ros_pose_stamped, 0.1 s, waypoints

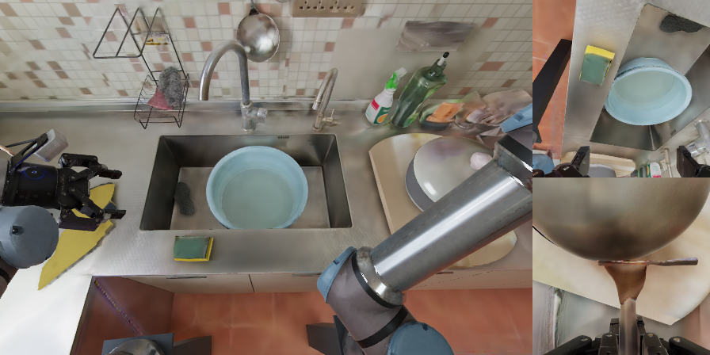R 460 -788 123, -5 20 -98, 97 26 0, 19. L 340 245 261, 17 -68 -71, 97 24 0, 88. Camera 86 -21 748, 48 -6 -88, -9 -100 1
right_pose: {position: {x: 0.4601, y: -0.7880, z: 0.1230}, orientation: {x: -0.606, y: -0.788, z: -0.064, w: 0.082}}
right_gripper: {position: 0.0191}
left_pose: {position: {x: 0.3398, y: 0.2450, z: 0.2609}, orientation: {x: 0.570, y: 0.728, z: -0.235, w: 0.299}}
left_gripper: {position: 0.0876}

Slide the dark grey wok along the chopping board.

right_gripper: {position: 0.0499}
left_pose: {position: {x: 0.3398, y: 0.2448, z: 0.2612}, orientation: {x: 0.571, y: 0.727, z: -0.237, w: 0.299}}
